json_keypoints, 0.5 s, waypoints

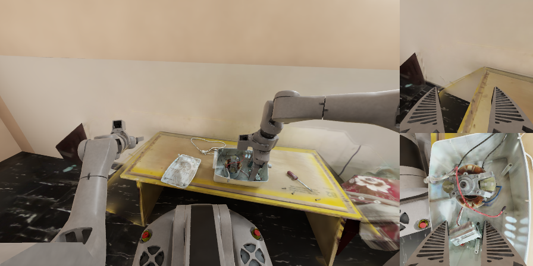R 310 -228 82, 21 4 -98, 95 -23 19, 77. L 492 372 151, 87 17 -46, 19 -98 0, 119. Base. Camera -246 25 607, 87 -3 -49, -2 -100 1
{"right": {"points": [285.5, -232.3, 199.6, 264.1, -216.2, 73.0, 356.3, -238.8, 91.5]}, "left": {"points": [387.3, 351.6, 206.1, 505.3, 303.4, 151.5, 478.9, 440.0, 151.0]}, "base": [0.0, 0.0, 0.000]}

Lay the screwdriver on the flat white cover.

{"right": {"points": [274.6, -235.3, 229.9, 251.3, -218.5, 103.3, 345.7, -242.0, 121.6]}, "left": {"points": [387.2, 351.7, 206.2, 505.3, 303.5, 151.5, 478.8, 440.1, 151.2]}, "base": [-0.1, -0.1, 0.000]}
